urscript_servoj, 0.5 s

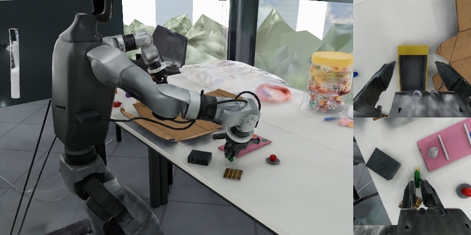R joints -32 -71 23 41 15 -12 80, 249 -318 25, 15 44 -89, 95 -33 0, 11. L joints -72 49 -40 31 -67 78 -1, 369 189 46, 32 -12 -94, -30 -96 2, 84. Camera -351 -951 479, 52 77 -37, 83 -56 -1
servoj([-0.5499, -1.2404, 0.3952, 0.7121, 0.2564, -0.2171, 1.4049]) # right
rq_move(223) # right
servoj([-1.2577, 0.8572, -0.6993, 0.5481, -1.1624, 1.3650, -0.0105]) # left
rq_move(4) # left

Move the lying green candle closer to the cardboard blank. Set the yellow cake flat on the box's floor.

servoj([-0.5560, -1.2380, 0.4391, 0.7336, 0.2666, -0.2393, 1.3768]) # right
rq_move(255) # right
servoj([-1.2304, 0.8275, -0.7460, 0.5965, -1.1098, 1.2841, -0.0590]) # left
rq_move(1) # left
